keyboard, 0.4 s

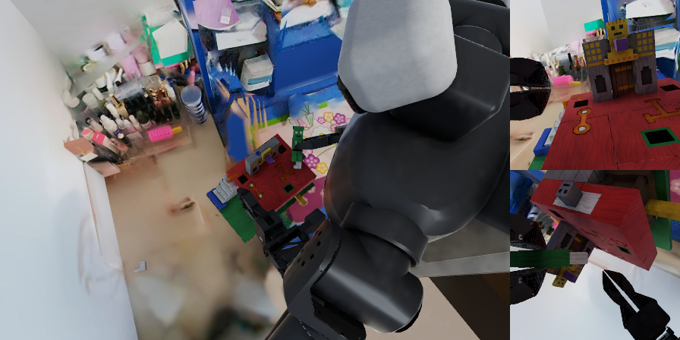R 122 833 376, -98 9 -19, 1 -87 -49, 22. L -40 855 249, -54 33 77, 8 93 -35, 0. Camera 1000, 0 94 34, 100 0 0

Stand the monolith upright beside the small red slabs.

R> a11 r14 s41 i21 q15 j6 x22
